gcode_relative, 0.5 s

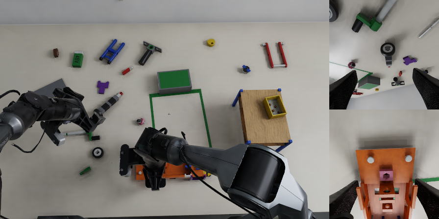R 187 24 21, 0 -3 -100, 100 1 0, 96. L 343 218 93, 36 -38 -85, 73 69 0, 95. Camera 3 3 850, 41 -1 -91, -2 -100 0

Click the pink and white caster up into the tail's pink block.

T1 G91 G1 X-0.4 Y0.7 Z-0.8 A0.2 B0.0 C-0.8 S53.9
T2 G91 G1 X0.0 Y0.0 Z0.0 A0.0 B0.0 C0.0 S94.4
